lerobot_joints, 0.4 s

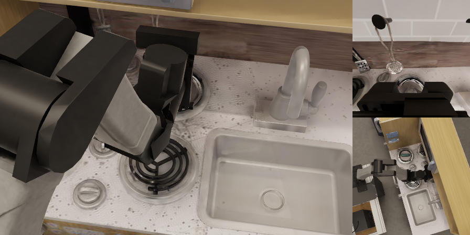R joints -17 130 59 50 -13 -6, 521 -121 39, 93 -4 -36, -4 -100 1, 17. Camera 2 -198 645, 59 9 -80, 15 -99 0
{"j1.pos": -16.8, "j2.pos": 130.2, "j3.pos": 59.0, "j4.pos": 49.8, "j5.pos": -13.4, "j6.pos": -6.0, "grip.pos": 23}

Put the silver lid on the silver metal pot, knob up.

{"j1.pos": -17.5, "j2.pos": 122.5, "j3.pos": 53.1, "j4.pos": 48.0, "j5.pos": -14.1, "j6.pos": -6.3, "grip.pos": 15}
